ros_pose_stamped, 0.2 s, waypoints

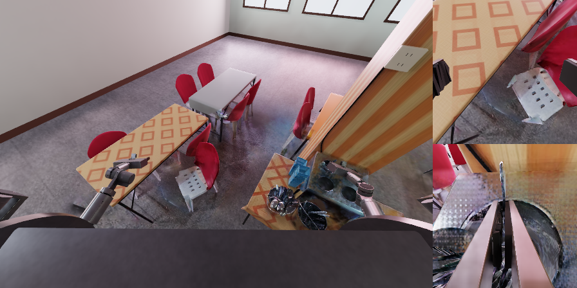R 635 -827 299, 84 -14 -52, -28 -94 -20, 2. L 640 535 337, 74 0 -67, 3 -100 3, 96. Base. Camera 60 -1 1200, 64 1 -77, 1 -100 0
right_pose: {position: {x: 0.6349, y: -0.8265, z: 0.2992}, orientation: {x: -0.855, y: 0.171, z: -0.489, w: 0.017}}
right_gripper: {position: 0.0023}
left_pose: {position: {x: 0.6399, y: 0.5354, z: 0.3366}, orientation: {x: 0.913, y: 0.019, z: 0.407, w: 0.008}}
left_gripper: {position: 0.0960}
base: {forward: 0.0000, left: 0.0000, turn_left: 0.000}

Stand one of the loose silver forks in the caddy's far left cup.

right_pose: {position: {x: 0.6349, y: -0.8266, z: 0.2993}, orientation: {x: -0.855, y: 0.170, z: -0.489, w: 0.017}}
right_gripper: {position: 0.0218}
left_pose: {position: {x: 0.6398, y: 0.5354, z: 0.3365}, orientation: {x: 0.913, y: 0.019, z: 0.407, w: 0.008}}
